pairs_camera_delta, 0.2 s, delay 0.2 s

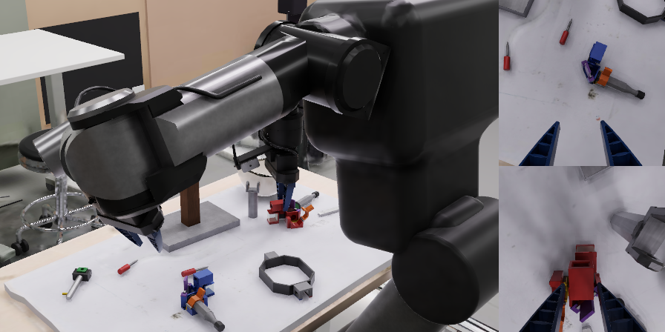R 81 87 1611, 0 92 39, -27 -38 89, 33. L -179 138 1194, 24 62 74, 87 20 -45, 39. Camera 768, 0 -92 -40

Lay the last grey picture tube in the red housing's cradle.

R: position x=+1 y=-36 z=-12 rotation rx=+1.8 ry=+0.3 rz=+1.9 grip=+6 | L: position x=+0 y=+0 z=+0 grip=-1
